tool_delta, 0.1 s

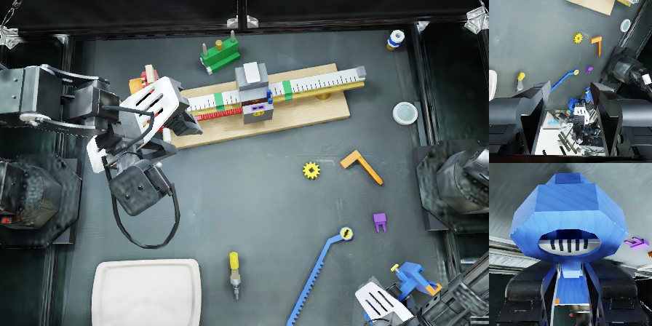R 311 834 -30, 43 80 42, -66 -3 75, 18. L -87 534 185, 51 86 7, 77 -49 40, 43. Camera 885, 0 96 27, 100 0 0

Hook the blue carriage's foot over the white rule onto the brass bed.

R499528477501502519482 L500500500500500500501
